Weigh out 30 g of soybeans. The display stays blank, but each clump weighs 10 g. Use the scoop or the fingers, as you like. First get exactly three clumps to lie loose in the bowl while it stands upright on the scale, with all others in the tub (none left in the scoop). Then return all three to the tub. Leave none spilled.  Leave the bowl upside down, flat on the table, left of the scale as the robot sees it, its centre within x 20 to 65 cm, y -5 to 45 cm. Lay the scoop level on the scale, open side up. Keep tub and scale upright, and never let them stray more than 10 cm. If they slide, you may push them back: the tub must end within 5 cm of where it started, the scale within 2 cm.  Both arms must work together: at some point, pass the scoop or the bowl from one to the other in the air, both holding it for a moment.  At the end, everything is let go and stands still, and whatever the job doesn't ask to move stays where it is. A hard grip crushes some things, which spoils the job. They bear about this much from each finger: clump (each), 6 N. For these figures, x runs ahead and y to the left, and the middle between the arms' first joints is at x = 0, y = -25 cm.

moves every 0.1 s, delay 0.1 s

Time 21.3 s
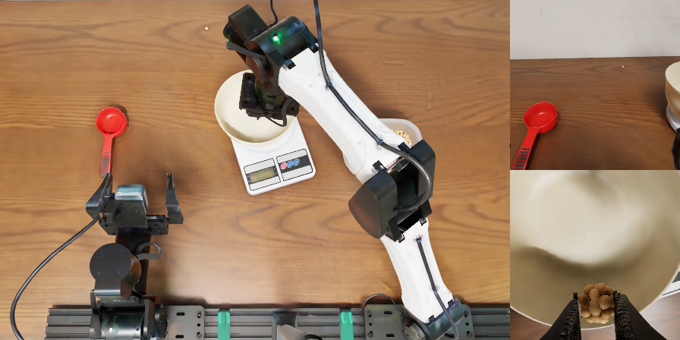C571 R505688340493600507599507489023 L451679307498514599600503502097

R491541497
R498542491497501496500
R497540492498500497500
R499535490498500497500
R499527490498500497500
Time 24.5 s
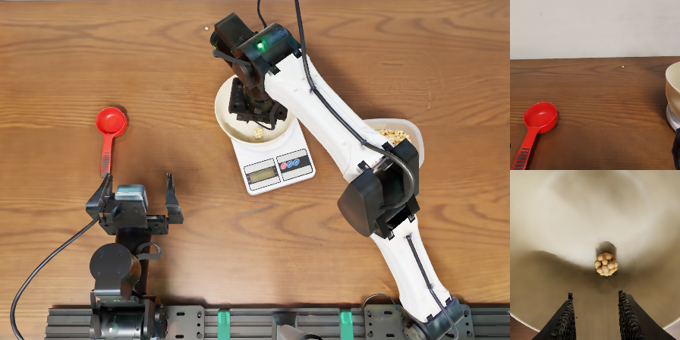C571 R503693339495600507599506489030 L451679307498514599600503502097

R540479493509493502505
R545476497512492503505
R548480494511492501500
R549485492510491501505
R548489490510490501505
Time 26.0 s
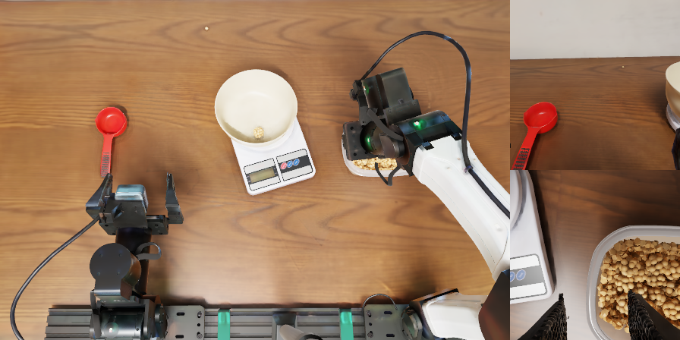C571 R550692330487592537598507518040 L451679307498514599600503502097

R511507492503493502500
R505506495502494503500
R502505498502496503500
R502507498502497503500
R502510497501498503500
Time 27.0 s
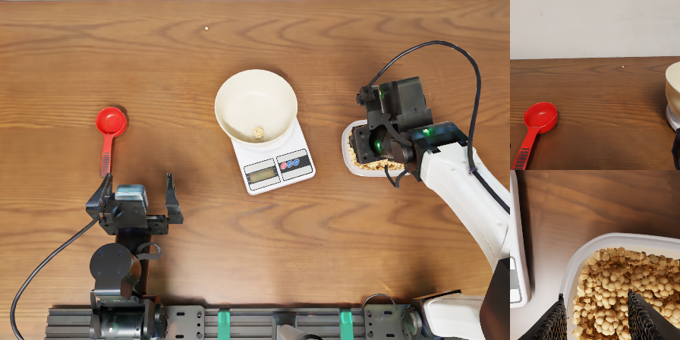C571 R554697332484591539597506525040 L451679307498514599600503502097

R502508494
R502507494
R502507493
R502507493
R502505495
R500501498
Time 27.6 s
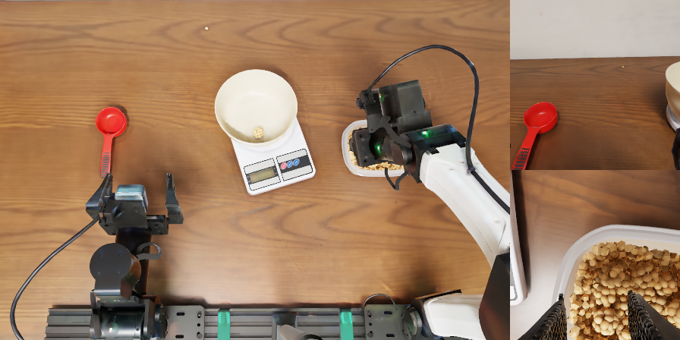C571 R554699330484591538597507525040 L451679307498514599600503502097

hold
R499498499
R500498500
R501497500
R501497500
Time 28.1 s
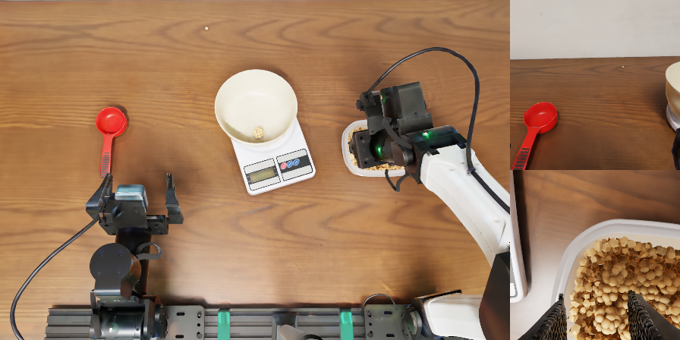C571 R554700330482591537596508526040 L451679307498514599600503502097

R500497500
R500497501
R500498501
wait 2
R502500502501500500493
R503502504501500500493
R503505504500500500490
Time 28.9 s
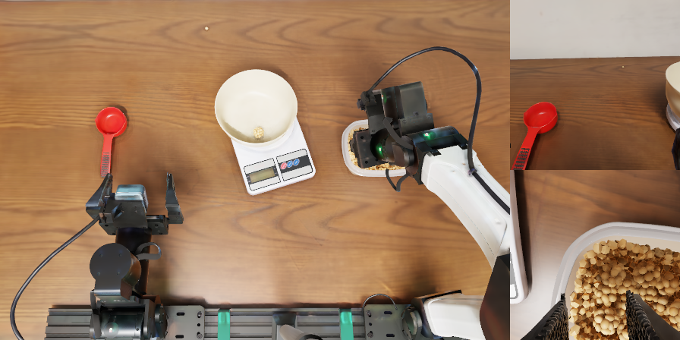C571 R554699331482590539596508526036 L451679307498514599600503502097

R503509504499500500493
R502513503
R501517503
R501521501496499500500
R501522501496499500500
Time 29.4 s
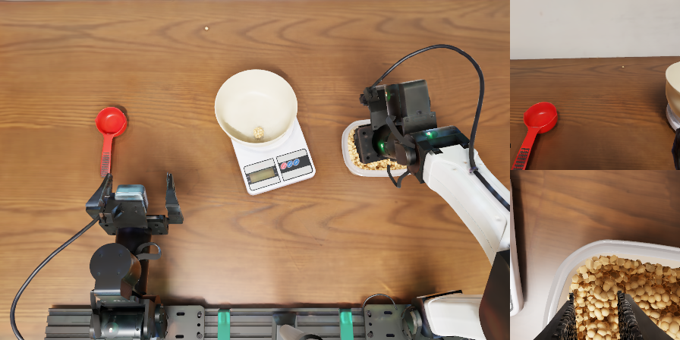C571 R555699333482589542596508526028 L451679307498514599600503502097

R501521501496500500500
R501520500495500499500
R501517499495500499500
R501516499496500499500
R501516501497500500500
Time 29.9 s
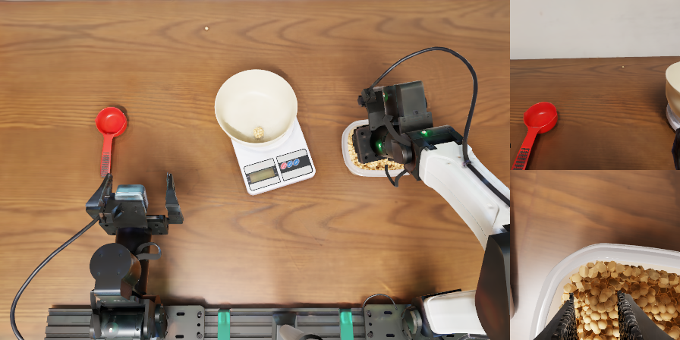C571 R555703334481589541596508526028 L451679307498514599600503502097

R501517501497500500500
R501518499495500499500
R501517498495500499500
R501515499496499499500
R501513499497499500500
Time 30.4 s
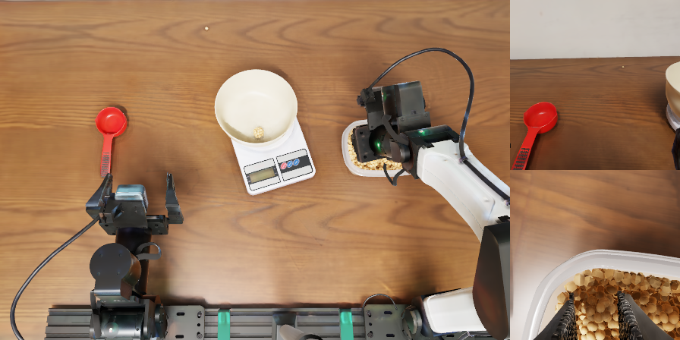C571 R555705336482589541596508526028 L451679307498514599600503502097

R500512499497500500500
R500512497496500500500
R500512496496500499500
R500512496496500499500
R500512496496500499500
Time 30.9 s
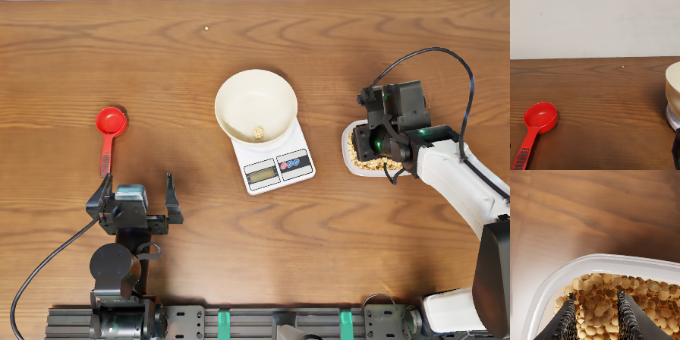C571 R556705336481589542596508526028 L451679307498514599600503502097

R500510497496500500500
R500506498
R500502499
hold
hold
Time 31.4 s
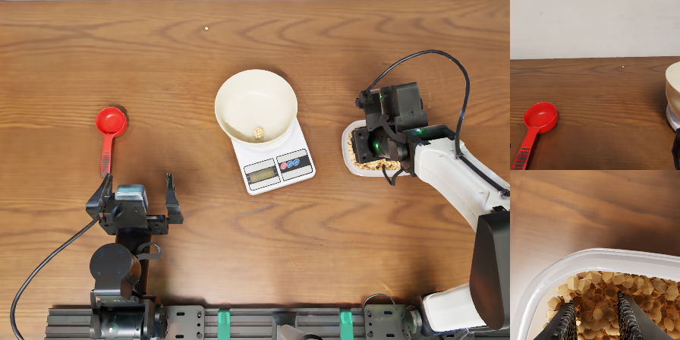C571 R556708335482590539596508526028 L451679307498514599600503502097

hold
hold
R500499501501500500493
R500499501501500500493
hold
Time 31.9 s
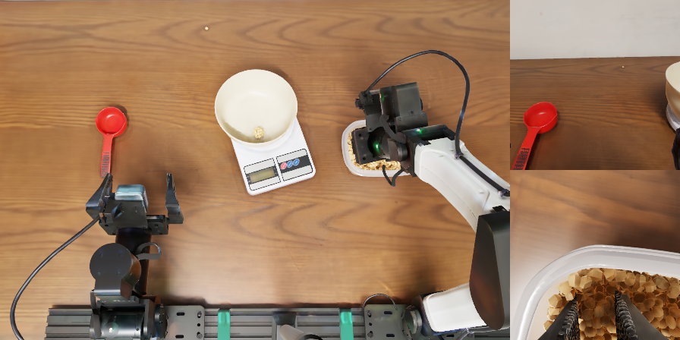C571 R556708335481591538596509526023 L451679307498514599600503502097

hold
R501492498
R503486495
R504476494
R504465496503500500500
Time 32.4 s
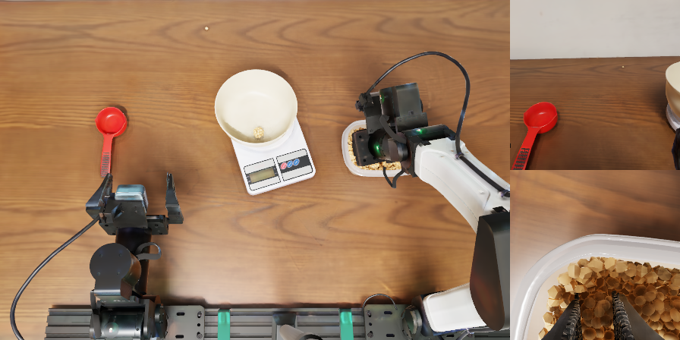C571 R556708333482592535596509525022 L451679307498514599600503502097

R502453502505500500500
R500444508507499501500
R499453512509499501500
R499467512509499501500
R499481508506499500500
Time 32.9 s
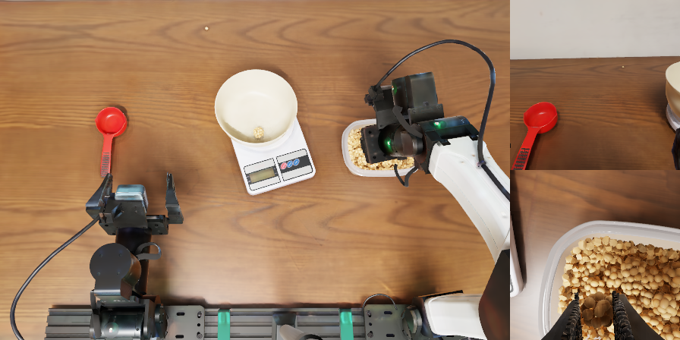C571 R557697331482592535596509525022 L451679307498514599600503502097

R499485506504500500500
R499485506504500500500
R499486506504500500500
R499490504504500500500
R500494502
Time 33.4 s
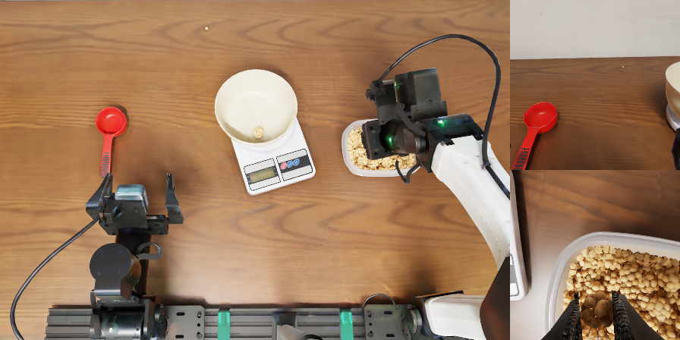C571 R557694332482591537596509525022 L451679307498514599600503502097

hold
hold
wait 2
R486497504498500499500
R472493508496500499500
R466493511495500499500
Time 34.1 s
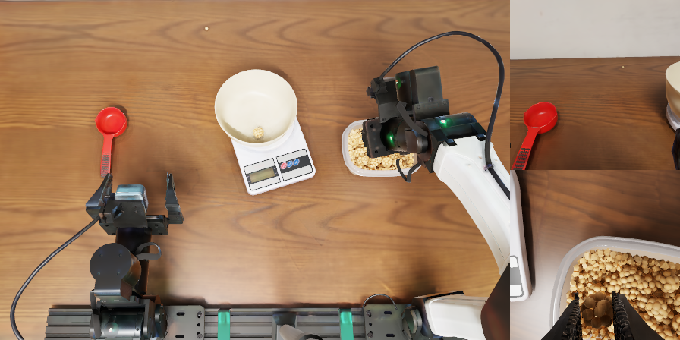C571 R555691333482590539596508526022 L451679307498514599600503502097

R463500510492502499500
R464503508491504498500
R461501510491504497500
R472503507493504498500
R472505509494504498500
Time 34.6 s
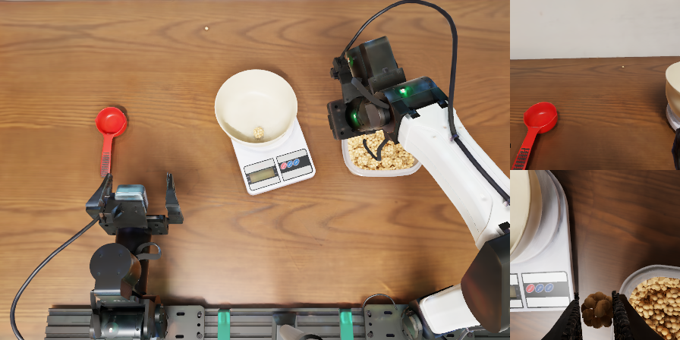C571 R539685338482593532596509528022 L451679307498514599600503502097

R469507508492504497500
R460507511492503497500
R469510507494503498500
R470511507494504498500
R468511507492504497500
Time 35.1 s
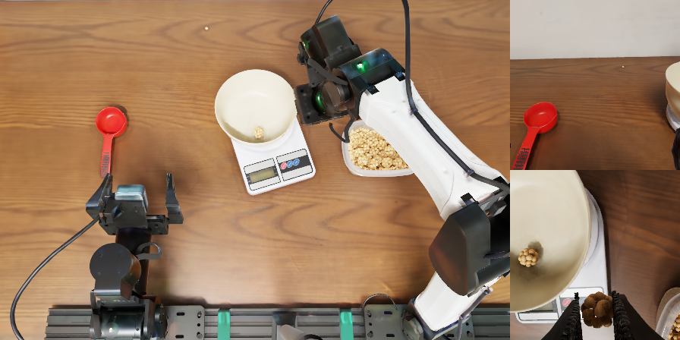C571 R526683342483595527596509527022 L451679307498514599600503502097

R459512511492503497500
R469514507494502497500
R470517507494503497500
R468518508493503496500
R459521511493503497500
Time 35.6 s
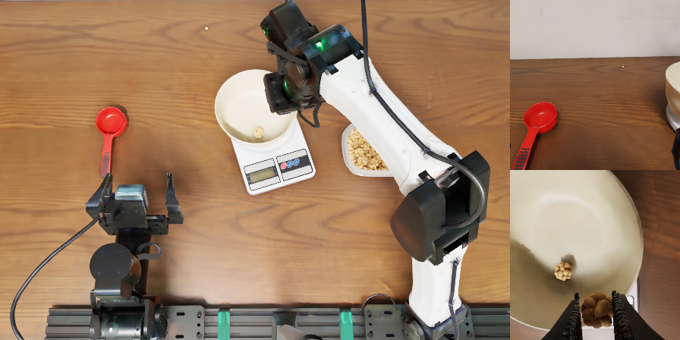C571 R513682345485597521596509525022 L451679307498514599600503502097

R469523506494502497500
R479535502495502497500
R487544501496503497500
R488546501496503497500
R494557495494502495500
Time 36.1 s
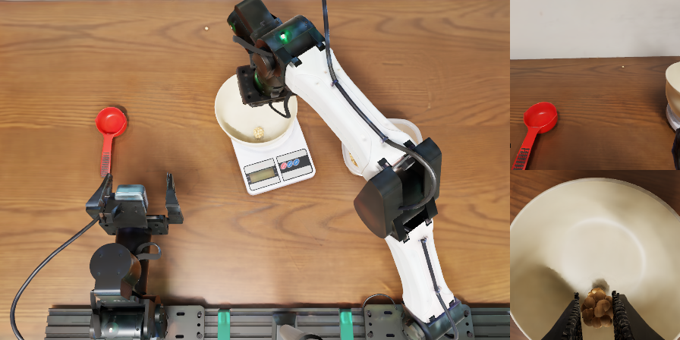C571 R502687350485597520597510524022 L451679307498514599600503502097

R499565491493501494500
R503561490493501494500
R504552489493501494500
R503539490494501495500
R503534490494501495500
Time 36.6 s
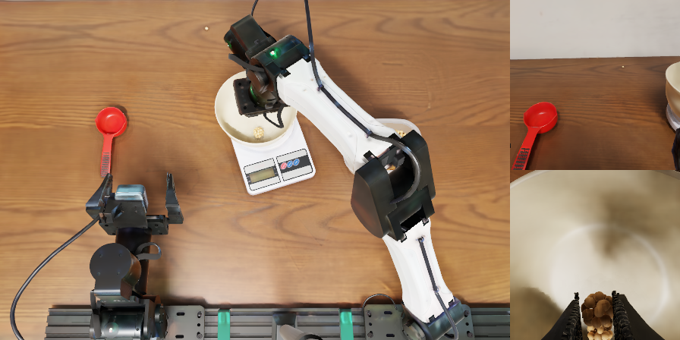C571 R501699350485597520597510524022 L451679307498514599600503502097

R503531490494501495500
R503530491494501495500
R503530491494501495500
R502530491494501495500
R502529491494501495506
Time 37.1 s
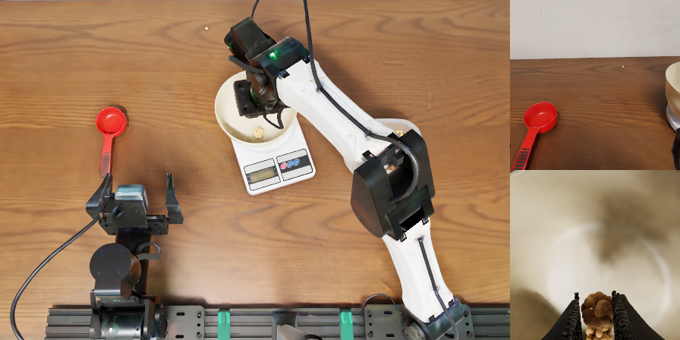C571 R501700350485597519597510523022 L451679307498514599600503502097

R502528491495501496506
R502507492496501496500
R502482494497500497500
R499455500
R494438508504500503500
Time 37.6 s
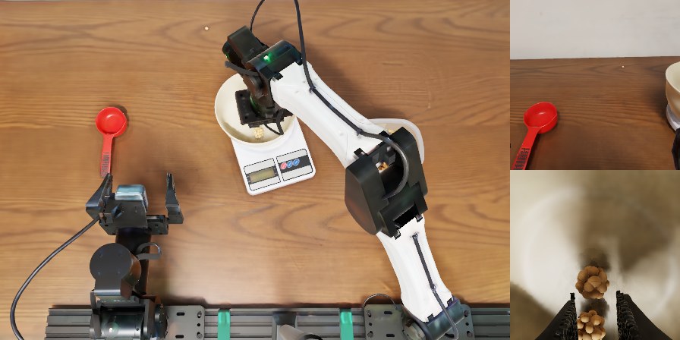C571 R503703346492599511597505522026 L451679307498514599600503502097

R493453509505500504500
R495477507504500503500
R498496503
hold
R499498501
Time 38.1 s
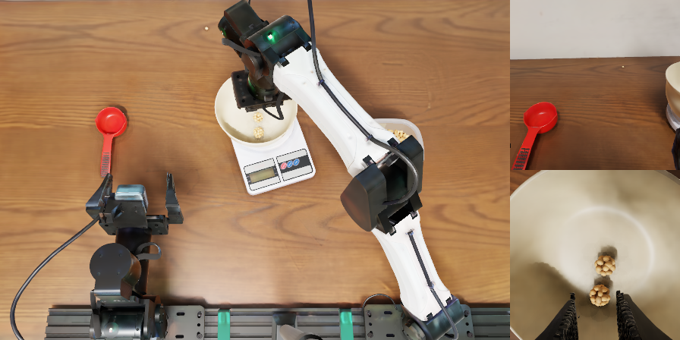C571 R502690348490598514597507522026 L451679307498514599600503502097

R499494502
R499494502
R499495501
R500498500
hold
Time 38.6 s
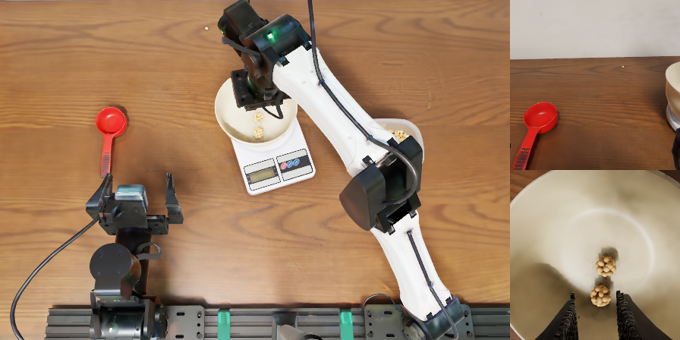C571 R501689348489598515597507522026 L451679307498514599600503502097

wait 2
R515499496501500497500
R529499491501501495500
R533495490501501494500
R537482492504500495500
R544477495506500495500
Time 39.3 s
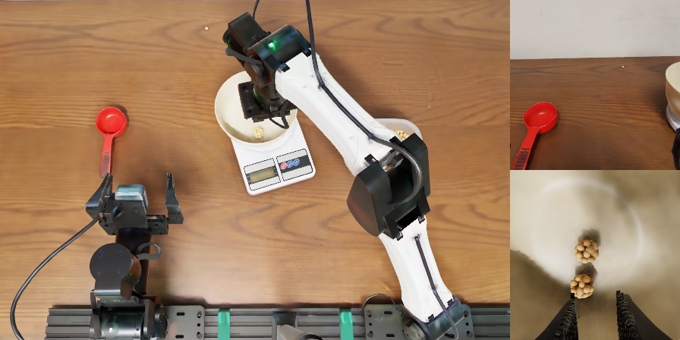C571 R507694344496599511598502522026 L451679307498514599600503502097

R548479494505500494500
R550483493505500493500
R549487491505500493500
R548489489504500492500
R549489489504500492500
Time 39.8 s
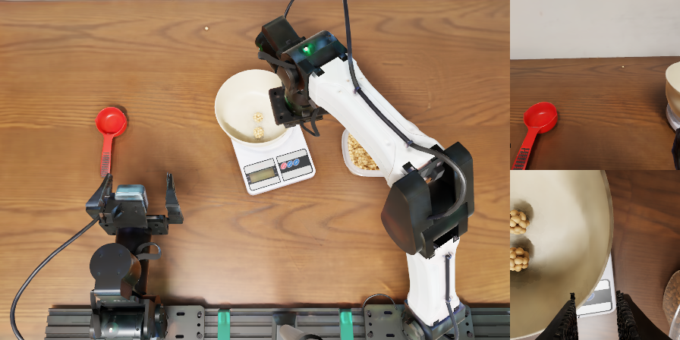C571 R523691340504599513598493521026 L451679307498514599600503502097

R549489489505500492500
R549490489504500492500
R549491488504500492500
R549493487504499491500
R548494486504499491500
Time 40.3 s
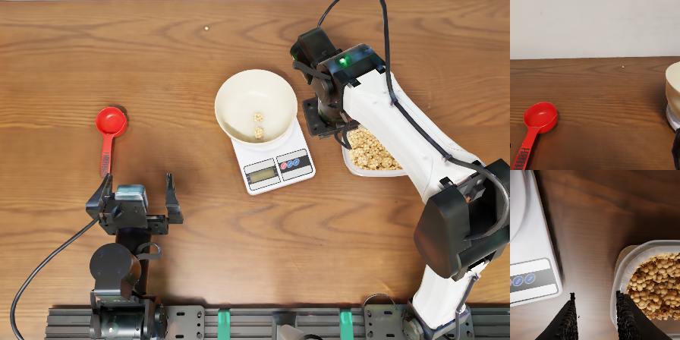C571 R540690335514598514597483520026 L451679307498514599600503502097

R548496486504499491500
R549498486504500491500
R546499486503500491500
R540502488503499492500
R534504492503499494500
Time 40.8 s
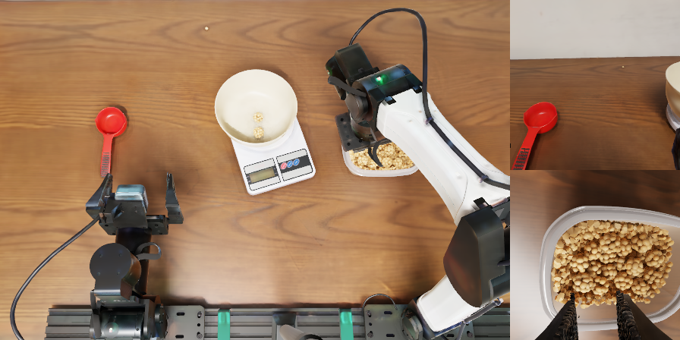C571 R556691330524596516595473519026 L451679307498514599600503502097

R530505493502499495500
R522503494501499496500
R516503496501499497500
R512504498
R512506498
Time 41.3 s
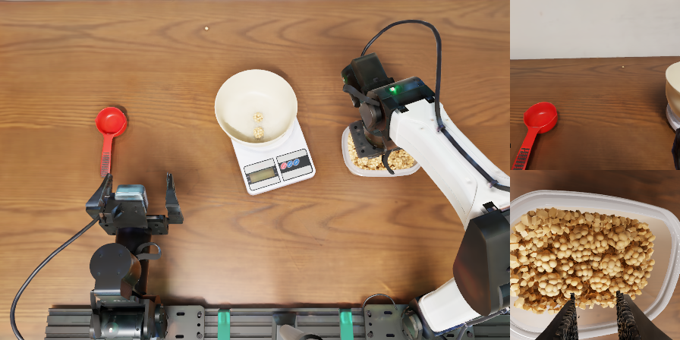C571 R563694329528594517593469519026 L451679307498514599600503502097

R512506498
R512506498
R512507498
R512508497
R510507496
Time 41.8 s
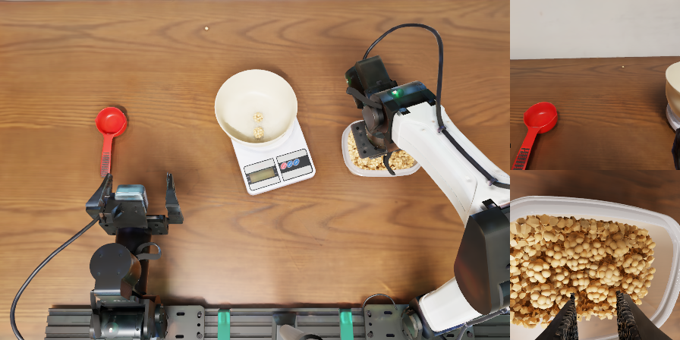C571 R564697330528594519593469519026 L451679307498514599600503502097

R509505496
R508504496
R509503496
R509503496
R507501497
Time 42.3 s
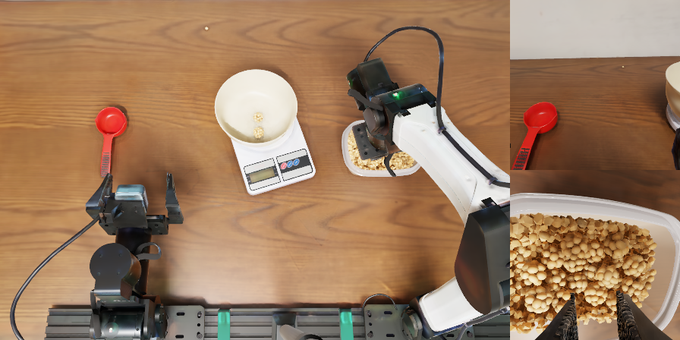C571 R566698329528594518593469519026 L451679307498514599600503502097

R503499499
R501497500
R501497500
R500497500
R500497500
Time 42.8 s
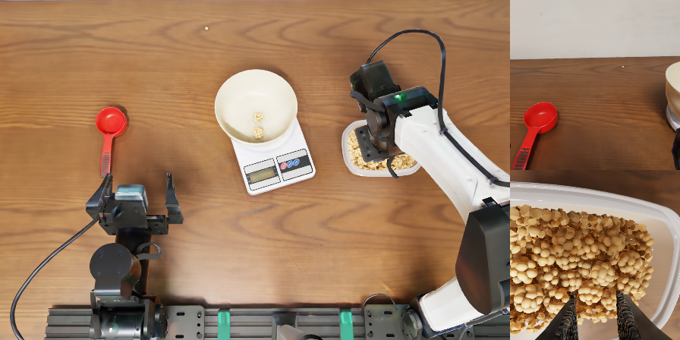C571 R567699328529594518593468519026 L451679307498514599600503502097

hold
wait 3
R502501501
R503503501
R504505502
R504508501
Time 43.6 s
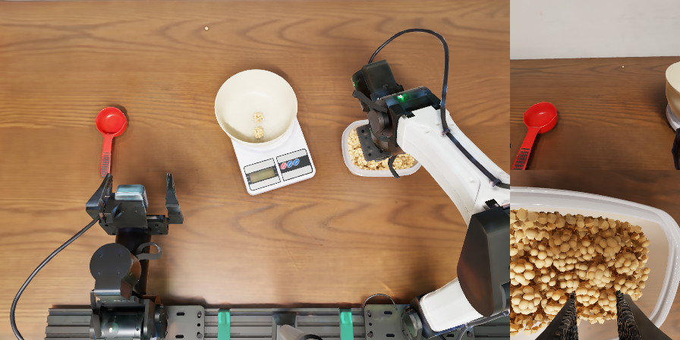C571 R568699329529594519593468519026 L451679307498514599600503502097

R503510501
R503513501
R503514501
R504515500
R504517499
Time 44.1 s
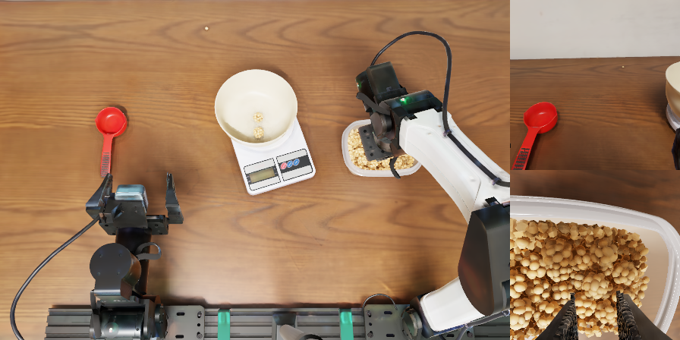C571 R569701330528594521593468518026 L451679307498514599600503502097

R503518499497500499500
R501516499496500499500
R502517498496500499500
R502518499496500499500
R503518498496500499500
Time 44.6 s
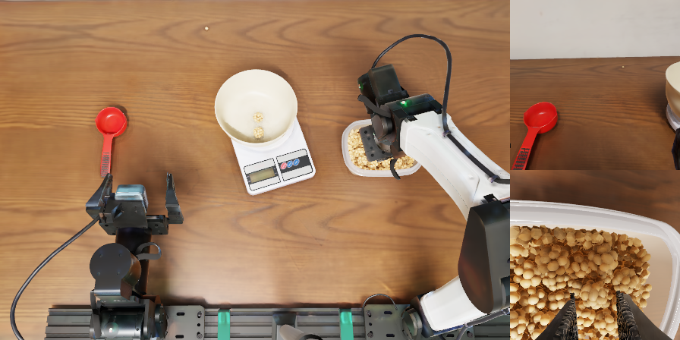C571 R570703331528593522593468517026 L451679307498514599600503502097

R503518498495500499500
R502517498495500499500
R502516498496500499500
R501514498496499499500
R501513497496499499500
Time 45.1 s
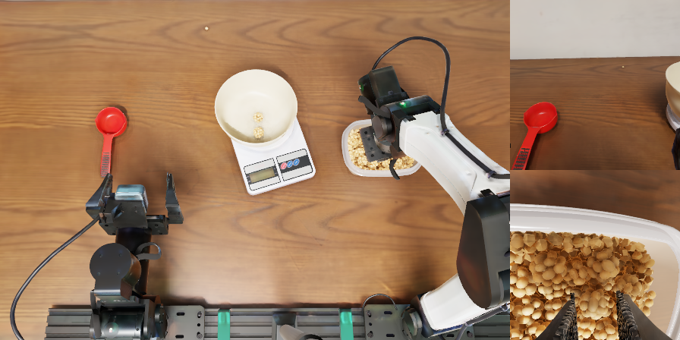C571 R570705331528593522593468517026 L451679307498514599600503502097

R501512497496500499500
R501512497496500499500
R501512497496500499500
R501509498496500500500
R500505499
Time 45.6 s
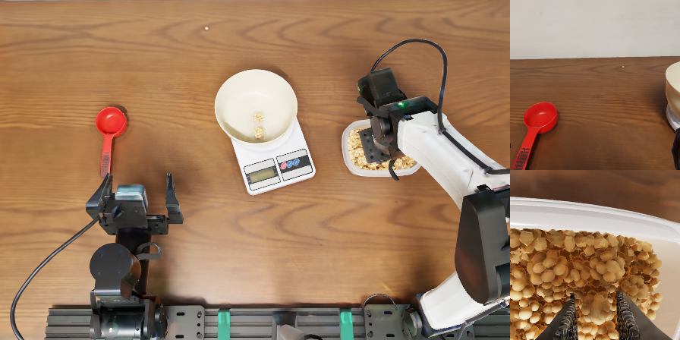C571 R571707331529594520593467518026 L451679307498514599600503502097

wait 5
R498499501
R498499501
R498498502
R499498502
R499498502
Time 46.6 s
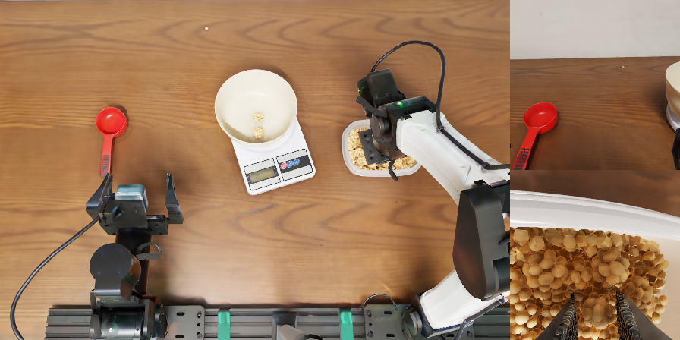C571 R571708330529594518593468518027 L451679307498514599600503502097

R499498502
R499498502
R500498502
hold
hold
hold
